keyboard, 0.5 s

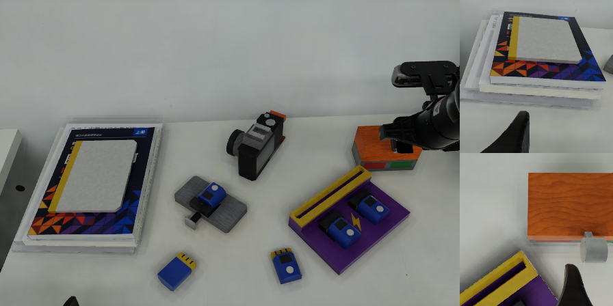R 275 464 439, -1 87 50, 100 0 2, 43. L -254 440 167, 9 33 94, 99 -11 -6, 100. Camera 581, -3 74 67, 100 4 0

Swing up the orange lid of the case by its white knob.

R> a1 f26 w17
